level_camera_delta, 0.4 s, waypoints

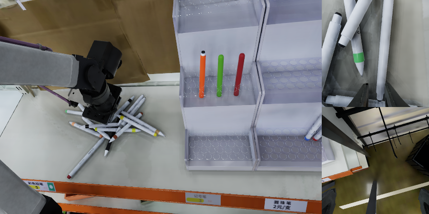R 415 248 66, 16 89 42, 92 2 -39, 90. L -246 534 377, -20 94 29, 37 -20 91, 17. Camera 550, -14 81 57, 98 18 0

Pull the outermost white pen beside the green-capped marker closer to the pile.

R500500500500500500500 L491454513501511498499
